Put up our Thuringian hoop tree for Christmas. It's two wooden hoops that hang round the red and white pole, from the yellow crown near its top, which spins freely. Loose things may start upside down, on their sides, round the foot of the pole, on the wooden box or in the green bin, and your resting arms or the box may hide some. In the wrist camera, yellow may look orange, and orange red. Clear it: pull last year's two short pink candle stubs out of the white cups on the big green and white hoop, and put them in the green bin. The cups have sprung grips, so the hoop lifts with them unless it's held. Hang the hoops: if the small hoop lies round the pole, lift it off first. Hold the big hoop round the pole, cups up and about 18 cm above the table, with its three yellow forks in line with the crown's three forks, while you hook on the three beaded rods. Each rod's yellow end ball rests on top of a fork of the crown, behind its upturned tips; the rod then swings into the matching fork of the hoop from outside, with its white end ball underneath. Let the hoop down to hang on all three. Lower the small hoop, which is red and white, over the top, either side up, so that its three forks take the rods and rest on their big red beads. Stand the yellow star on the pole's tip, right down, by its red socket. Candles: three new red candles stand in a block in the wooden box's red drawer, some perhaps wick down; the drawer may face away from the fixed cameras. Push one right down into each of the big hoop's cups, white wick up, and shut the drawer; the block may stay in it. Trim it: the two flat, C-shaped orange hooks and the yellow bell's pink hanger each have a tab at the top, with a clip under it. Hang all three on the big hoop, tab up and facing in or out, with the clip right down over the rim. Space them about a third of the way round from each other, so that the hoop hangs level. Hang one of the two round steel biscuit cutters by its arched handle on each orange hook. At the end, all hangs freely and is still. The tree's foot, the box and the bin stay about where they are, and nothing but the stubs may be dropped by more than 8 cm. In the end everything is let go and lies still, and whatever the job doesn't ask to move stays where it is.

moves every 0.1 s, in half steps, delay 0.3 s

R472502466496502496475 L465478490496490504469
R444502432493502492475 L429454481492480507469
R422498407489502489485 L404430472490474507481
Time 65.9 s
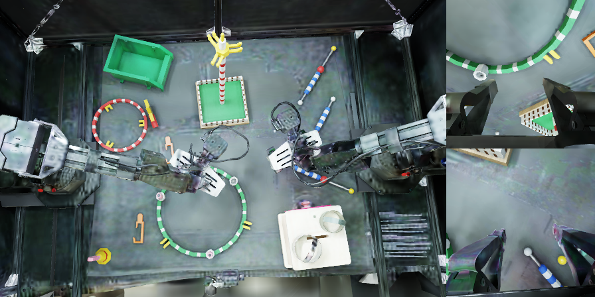C578 R545748307471589534587509549061 L493746288524593527421503561061

R416498401487502489500 L398426470490474507500
R416496401487504489500 L431450480494484506500
R416496401489504489500 L468474492496494502500
R416496399487504489500 L492490499
R416494397487504491500 L496494502
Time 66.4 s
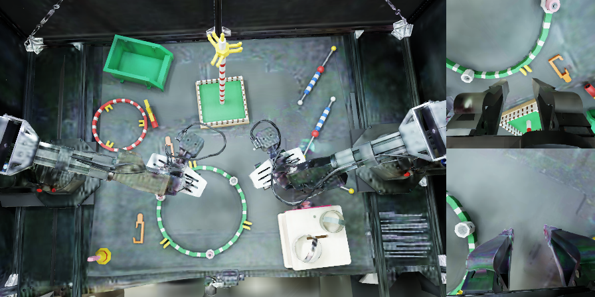C578 R533750292480594529588504548037 L478737284515596525412501547030

R444492432490504495500 L498494502
R470488464 L500494502
R485488489 L500496502
R486486495
R488486495
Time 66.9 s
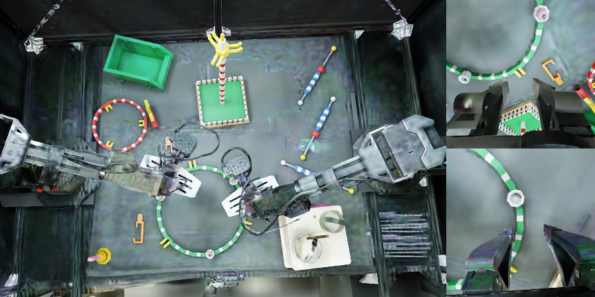C578 R520751274489597523589500545037 L475736283514596524411501546030

R488486495
R490488497
R492490498
R496492498
R498494500
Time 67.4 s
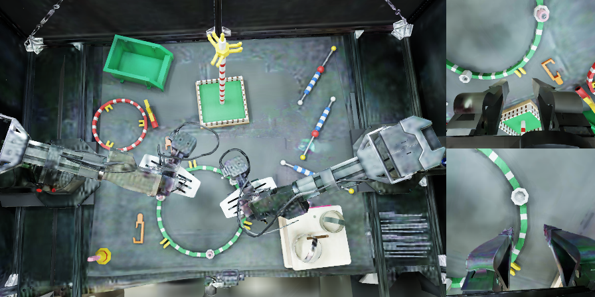C578 R519751273489597522589500545037 L475735283514596523411502546030

R498496500
R498496500
hold
hold
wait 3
R498520506
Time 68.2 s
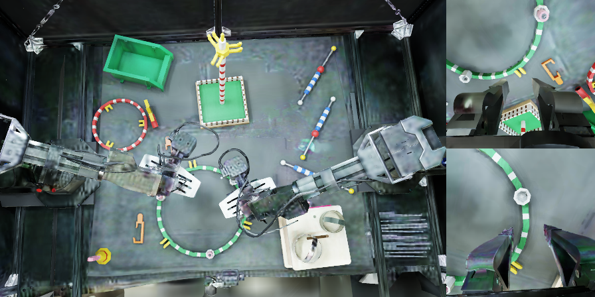C578 R518750273488597522589501545037 L475735283514596523411502546030

R497538512
R497550516
R503550518
R507546518
R507544516
R507540514
R509538515
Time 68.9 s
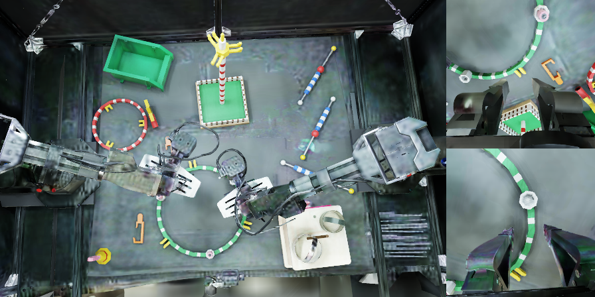C578 R516755273485597521589504546037 L475735283514596523411502546030

R509534513
R509532513
R509530513
R511530515
R511530515502502494500
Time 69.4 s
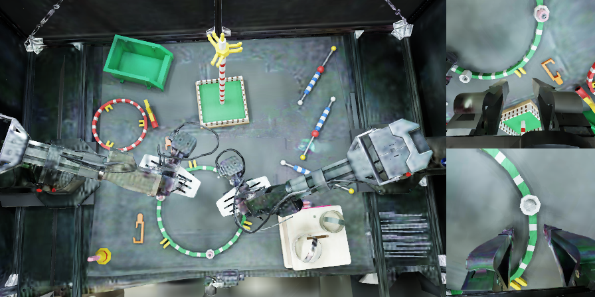C578 R515758274485597521589504546037 L475735283514596523411502546030

R511526513
R511524513
R511520511
R511520511
R511520511
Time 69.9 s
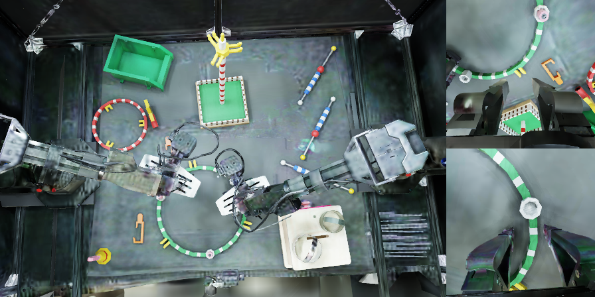C578 R515760275486597521589503546037 L475735283514596523411502546030

R511520511
R509514509
R506508506
R504504502
hold
hold
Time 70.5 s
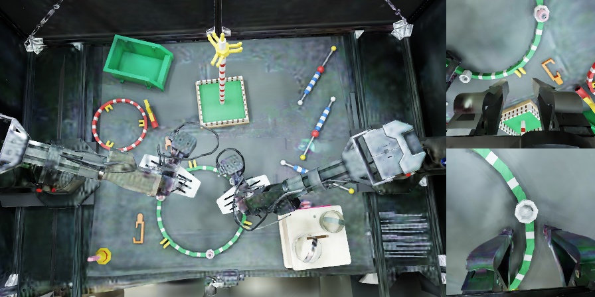C578 R516762276487597521589501546037 L475735283514596523411502546030

hold
R500500500500500500463
R500500500500500500463
R500502500500500500477
R500500500500500500491
R500500500500500500491
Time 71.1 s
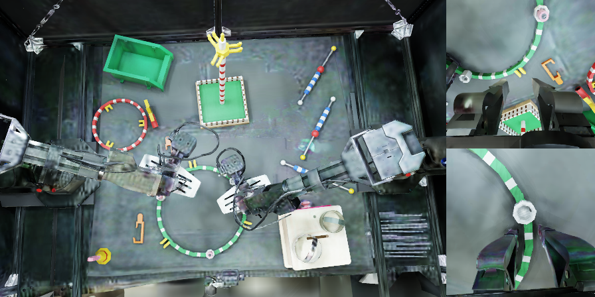C578 R517763276488597522589501545009 L475735283514596523411502546030

R500500500500500500491
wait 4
R502480500
R502458498
R528456500500516498491
R546458501500528498491
R562468500500538496491
R570476496500538496491
R570484494500536496491
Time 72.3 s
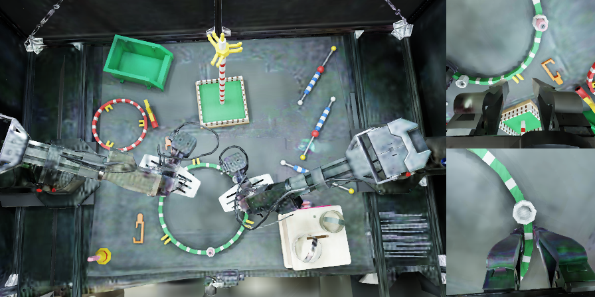C578 R520759277491597523592499540010 L475735283514596523411502546030

R560486496498530496491
R550488495498524496491
R532498494500516498491
R520508493500510500491
R513512491
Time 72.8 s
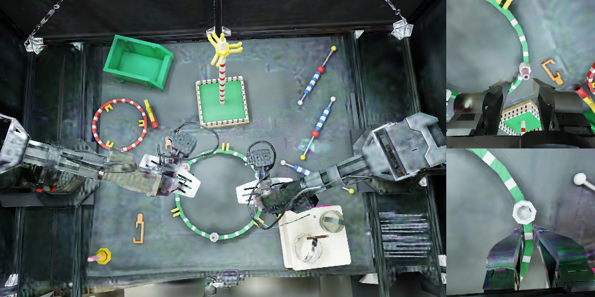C578 R534757279503597525599494512010 L475735283514596523411502546030

R508510493498502500491
R508512497
R508514497
R508518497
R506518496
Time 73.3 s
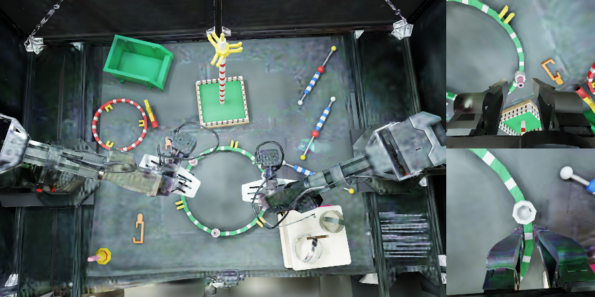C578 R537759279504597524600495506010 L475735283514596523411502546030

R506516496
R506514498
R506512498
R506508498
R506506498
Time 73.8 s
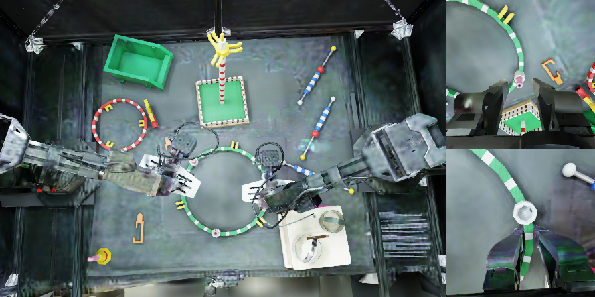C578 R537761278504597524600495505010 L475735283514596523411502546030

R506504498
R506504498
R506504498
R506504498
R506502498
R502500498
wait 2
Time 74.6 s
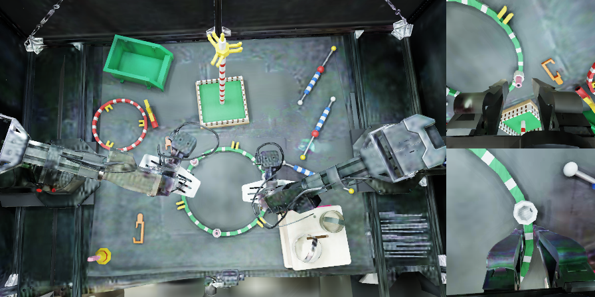C578 R538762278504597524600494505010 L475735283514596523411502546030

hold
L515514523
L533526544502498500500
L537530550
L535538548
L534542538
L528536530
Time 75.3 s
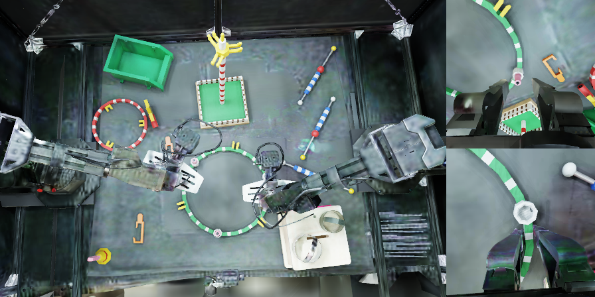C578 R538762278505597524600494505010 L477738287514596524411501546030

L521536521
L515534513
L511534509
L505528508
L500526506
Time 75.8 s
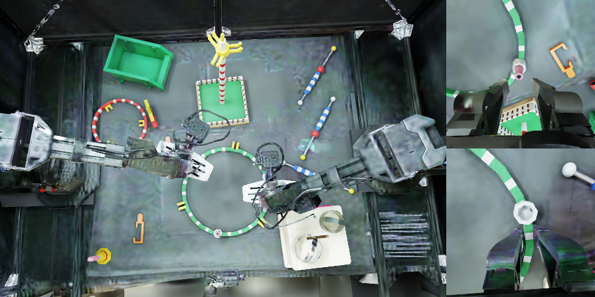C578 R538762278505597524600494505010 L482745294514596525411501545030

L496526506
L498526506
L496526508
L496526508
L496522506
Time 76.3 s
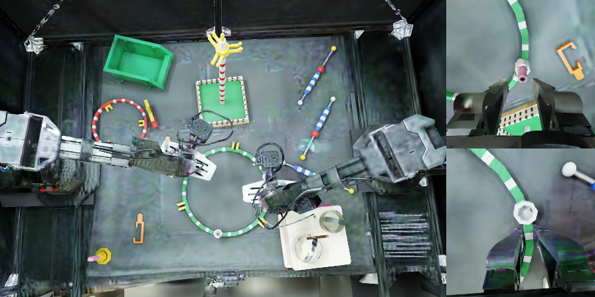C578 R538762278505597524600493506010 L484750295515596524411502546030

L496518504
L496512504
L496510504
L496510504
L496508502
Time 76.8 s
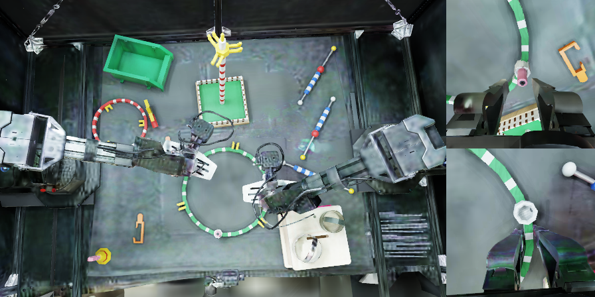C578 R538762278505597524600493506010 L485752296515596524411502547030

L496508502
L496506500
L498504500
L496504502
L498502500
hold
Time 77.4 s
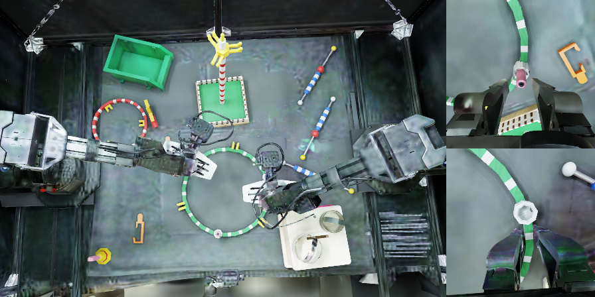C578 R538762278505597524600493506010 L484753296514596524411501546030

hold
L502500500500500500470
L500500500500500502470
L500500498500500500483
L500500498500500500487
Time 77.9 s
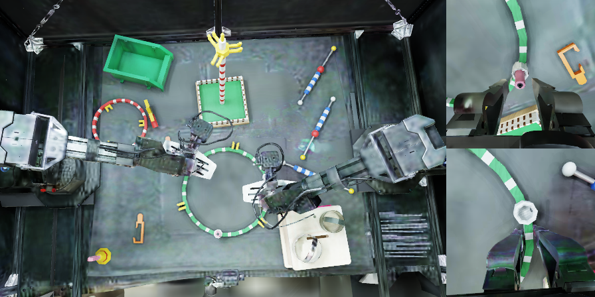C578 R538762278505597524600493506010 L484754296514596524411501545016

L502498500500500500487
L500500500500500500487
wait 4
L500486500
L500474500
L502454500
L504438500
L497424520500494498490
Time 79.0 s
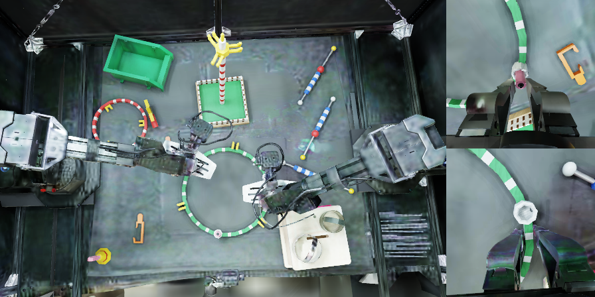C578 R538762278505597524600494506010 L484753296513596524411501545013

L489416539498486496490
L480434563498478496490
L473456574500474496490
L471470578500472496490
L479480551500482498490
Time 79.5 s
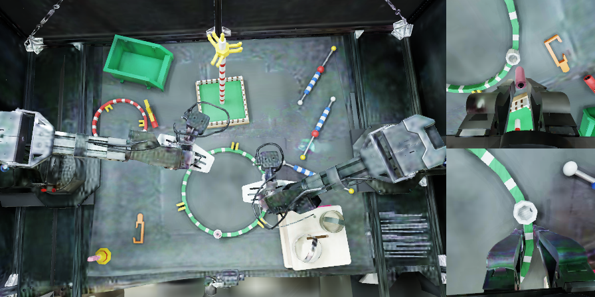C578 R538762278505597524600494506010 L481743300509596525408499540013

L475484551500480498490
L468484556500478498490
L461484572500472498490
L473486552500480498490
L471488550502480498490
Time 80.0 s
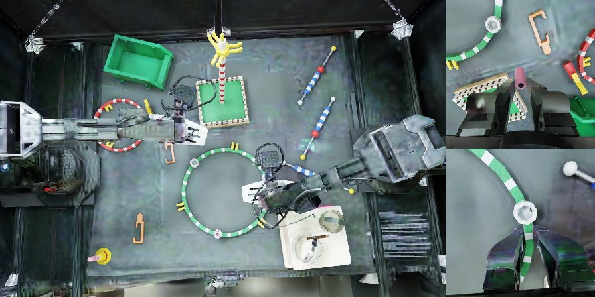C578 R538762278505597524600494506010 L475738315505596526403499522013

L469486554502478498490
L457484571502472500490
L469486554500480500490
L471486554502480498490
L472482558502478496490
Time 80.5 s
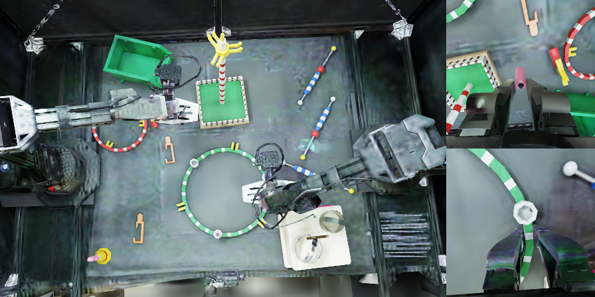C578 R538762278505597524600494506010 L469737326500596526400499507013

L465478572502474496490
L477478555502480494490
L477480553502480496490
L474478558504480496490
L465480574504474496490
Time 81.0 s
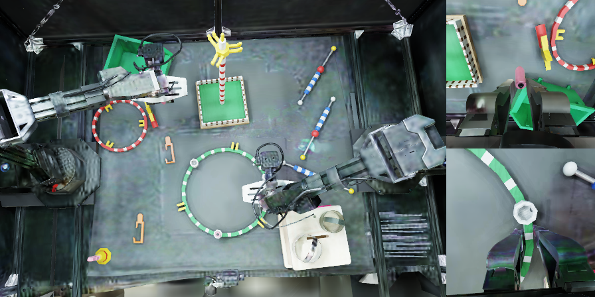C578 R538762278505597524600494506010 L461736339494596526401497489013

L475484555504480496490
L473488554502480496490
L472488558502478496490
L461486574502472498490
L473488554504480498490
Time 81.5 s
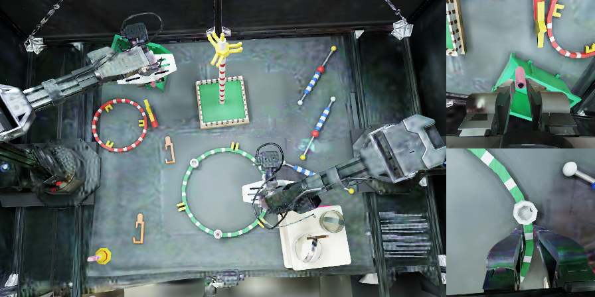C578 R538762278505597524600494506010 L454734350491596526404499473013

L473492552504482498490
L470494560504480498490
L459494572504474498490
L462520564504476498490
L475540547504484498490
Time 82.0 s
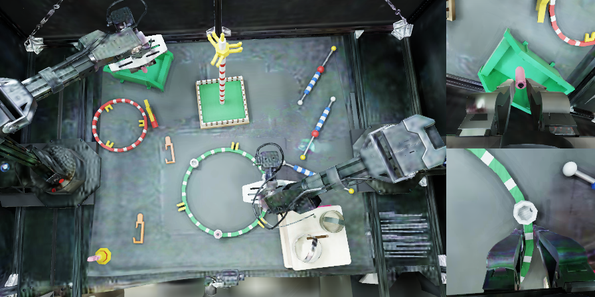C578 R538762278505597524600494506010 L447733361488596524409499459013

L486548533502490496490
L491534517
L494530508
L498530502
L498532500
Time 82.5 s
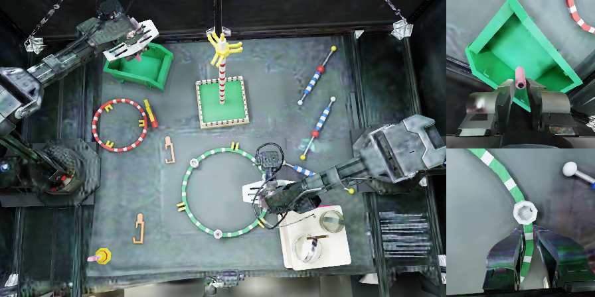C578 R538762278505597524600494506010 L441739372486596524415501447013

L496530502
L496524500
L496520502
L496518502
L496518502
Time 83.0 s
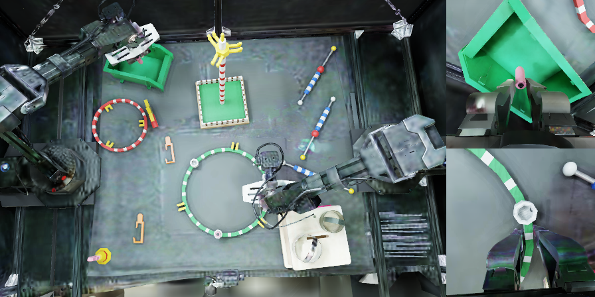C578 R538762278505597524600494506010 L441746373486596523416501446013

L496518502
L496512502
L494506500
L494502500
L496500502
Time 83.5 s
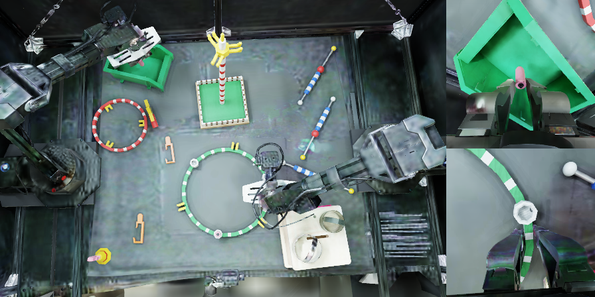C578 R538762278505597524600494506010 L441749373486596524416501446013

L496500502
L496502502
hold
hold
hold
hold
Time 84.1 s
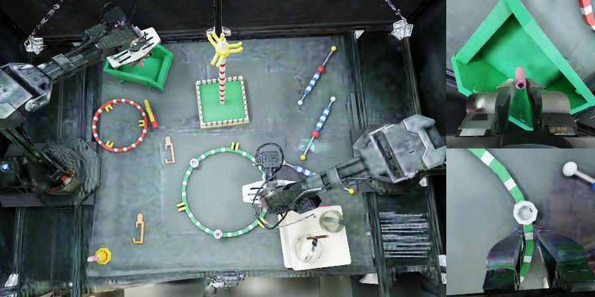C578 R538762278505597524600494506010 L441750373486596524416501446013

hold
L500498500500500500514
L500498500502500500513
L500500500500500500511
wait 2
L502496500
hold
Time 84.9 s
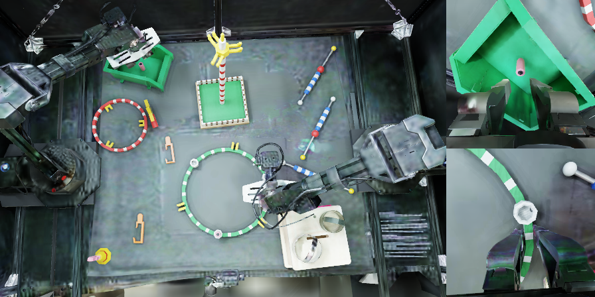C578 R538762278505597524600494506010 L440750373486596524416501446024

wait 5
L500466500
L502432500
L502408504
L504402504
L519436477502510500505
L533468450500520502505
L548490431500528502500
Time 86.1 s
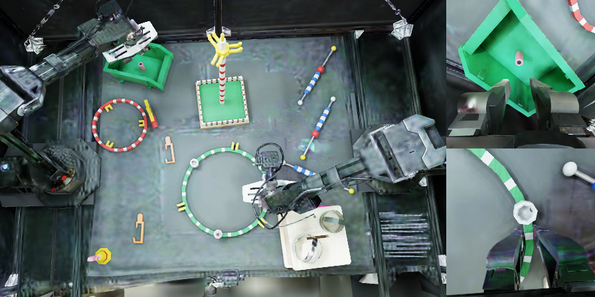C578 R538762278505597524600494506010 L440738372486596523416500446024

L538502440498524502500
L530506440498522502500
L530508434498524502500
L537508424498528504500
L532508440498524504500
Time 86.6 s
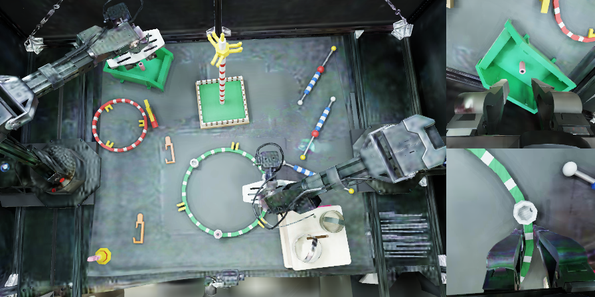C578 R538762278505597524600494506010 L446733363488596525410500457029

L528506440500524502500
L528508434500526502500
L535510422498530502500
L528508440498524502500
L526510440498522502500
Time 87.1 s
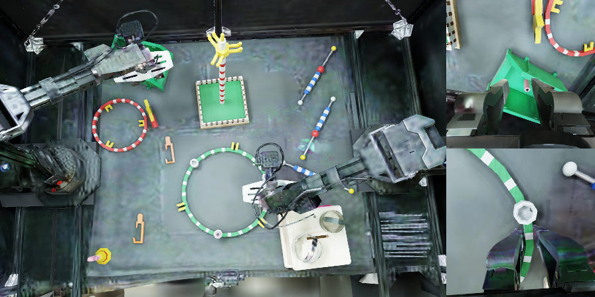C578 R538762278505597524600494506010 L452734350491596526404499473029

L528508434500524502500
L535510420500530502500
L526508438500522502500
L524510439500522502500
L524510433498524504500
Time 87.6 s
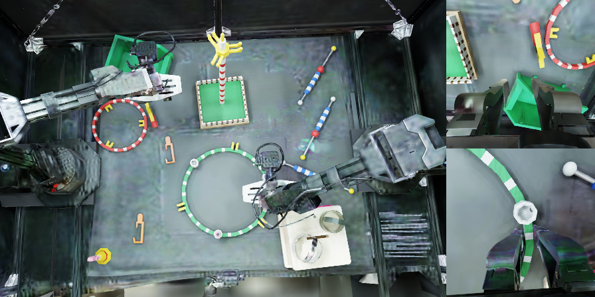C578 R538762278505597524600494506010 L460735334497596526400498494029

L531512422498528502500
L524510437500522502500
L520512437500522502500
L522512433500524502500
L529514420500530502500
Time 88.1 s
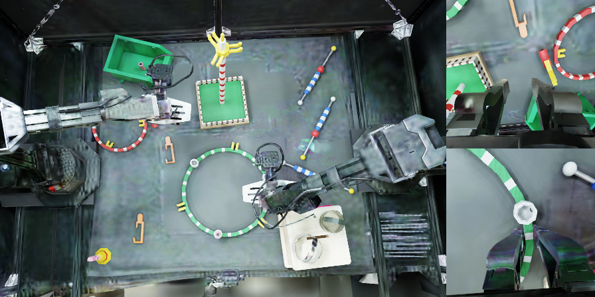C578 R538762278505597524600494506010 L466735322501597526400498510029

L520514439500522504500
L520516439500522504500
L524516433500526502500
L531514420500530502500
L526512438500524502500
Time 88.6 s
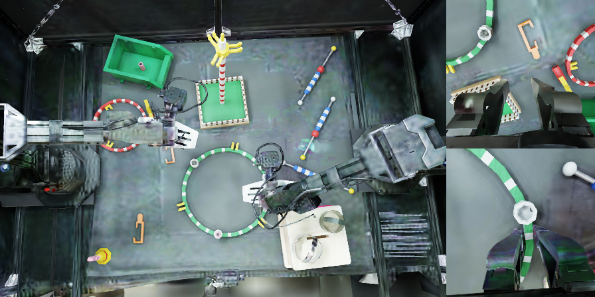C578 R538762278505597524600494506010 L471736309505597525404498526029

L526512438500522500500
L528512432500524500500
L531512418500530500500
L524510435500524500500
L526508436500522500500
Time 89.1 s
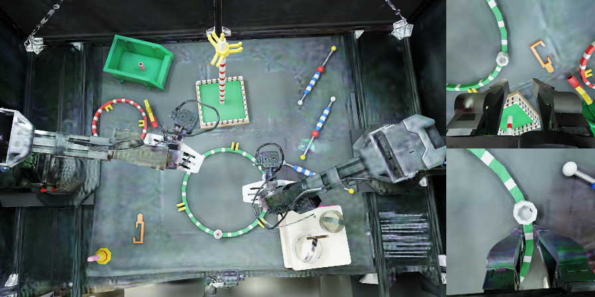C578 R538762278505597524600494506010 L476738294510597524410498544029

L528510430500524500500
L531512416500530498500
L522510433500524498500
L524508435500522498500
L526510430500526498500
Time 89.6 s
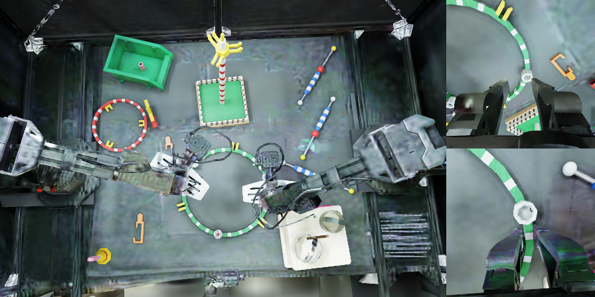C578 R538762278505597524600494506010 L481739279515597521420499560029

L529512420500528498500
L522510433500524498500
L520508443500520498500
L517508451500516500500
L515508453500516500500
